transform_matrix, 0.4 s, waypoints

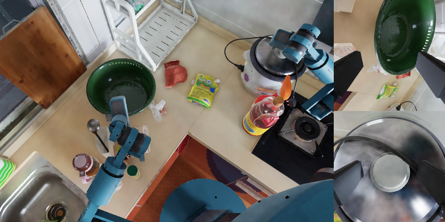R 445 -621 245, 24 -43 -87, -87 -48 0, 72. L 592 83 217, 51 -20 -84, 76 -34 55, 71. Camera 207 139 1074, 32 -22 -92, -56 -83 0
right matrix: 0.423 -0.875 0.236 0.445 -0.764 -0.485 -0.426 -0.621 0.487 0.000 -0.873 0.245; gripper: 0.072
left matrix: 0.397 0.764 0.509 0.592 0.917 -0.344 -0.200 0.083 0.022 0.547 -0.837 0.217; gripper: 0.071

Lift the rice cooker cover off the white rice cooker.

right matrix: 0.427 -0.873 0.236 0.445 -0.763 -0.488 -0.425 -0.621 0.486 0.001 -0.874 0.245; gripper: 0.000
left matrix: 0.393 0.768 0.506 0.592 0.919 -0.338 -0.202 0.084 0.016 0.544 -0.839 0.217; gripper: 0.072
